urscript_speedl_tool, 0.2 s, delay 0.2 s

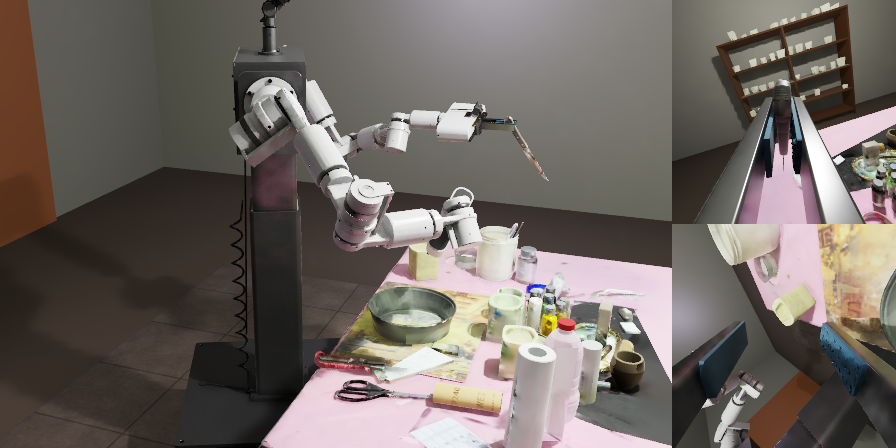R 274 692 1808, 5 55 84, -49 74 -46, 60. L 466 451 2001, 89 -4 -45, -42 28 -86, 9. Base. Camera 905, 0 34 94, 100 0 0

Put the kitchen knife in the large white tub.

speedl(in_tool([-0.083, 0.566, -0.191, -1.49, 0.16, -0.14]), a=5) # right
rq_move(93) # right
speedl(in_tool([0.000, 0.000, 0.000, 0.00, 0.00, 0.00]), a=5) # left
rq_move(255) # left
set_base([0.000, 0.000, 0.00])
